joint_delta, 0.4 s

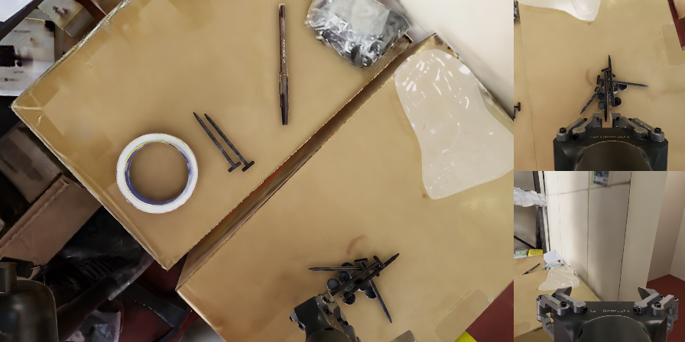R joints -105 57 71 134 42 -33 -22, 420 -342 180, 93 26 -28, 27 -96 1, 102. L joints 112 80 -60 -109 -136 29 1, 421 18 74, 14 -19 -97, -82 -58 0, 13. Camera 593 151 720, -3 -7 -100, 2 -100 7

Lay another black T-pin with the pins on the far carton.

L515495493506504500493501
